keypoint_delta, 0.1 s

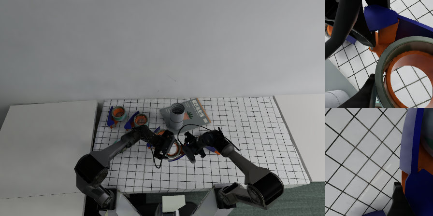R 137 915 319, -34 93 15, -59 -33 74, 42. L 43 904 312, 64 77 -5, -45 32 -83, 91. Camera 1066, 0 85 52, 100 0 0

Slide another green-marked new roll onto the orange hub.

R500500500475486531525514469 L501507501518486530480515463
